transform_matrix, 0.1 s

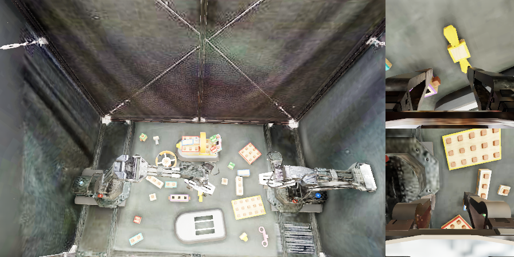R 1 -334 197, -1 0 -100, 0 100 0, 45. L -13 5 57, -15 6 -99, -42 -91 1, 52. Camera -219 19 1228, 44 2 -90, 3 -100 0
right matrix: -1.000 0.000 -0.010 0.001 0.000 1.000 -0.001 -0.334 0.010 -0.001 -1.000 0.197; gripper: 0.045
left matrix: 0.897 -0.415 -0.148 -0.013 -0.411 -0.910 0.061 0.005 -0.160 0.006 -0.987 0.057; gripper: 0.052

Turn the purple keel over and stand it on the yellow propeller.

right matrix: -1.000 0.000 -0.012 0.001 0.000 1.000 -0.001 -0.334 0.012 -0.001 -1.000 0.197; gripper: 0.046
left matrix: 0.803 -0.583 -0.125 -0.023 -0.578 -0.813 0.076 0.015 -0.146 0.012 -0.989 0.066; gripper: 0.053
